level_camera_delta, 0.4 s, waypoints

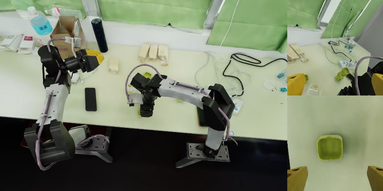R 21 775 352, -17 98 2, 1 -2 100, 72. L -175 518 471, 90 0 43, 37 -52 -77, 78. Camera 852, 2 88 48, 100 -2 0

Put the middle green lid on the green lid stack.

R497513492496498497499 L500500500500500500500
